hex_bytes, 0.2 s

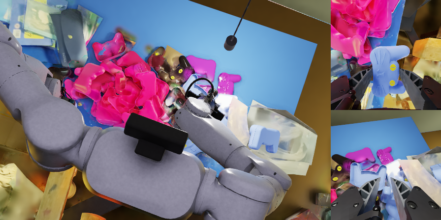R 158 1580 278, 34 88 33, 79 -8 -60, 23. L -366 1580 260, -1 100 -2, -17 -2 -99, 57. Camera 1699, 0 99 15, 100 0 0

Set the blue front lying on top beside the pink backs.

7EB7FD8407AC7EB853BAF8027FE878800800800CD5
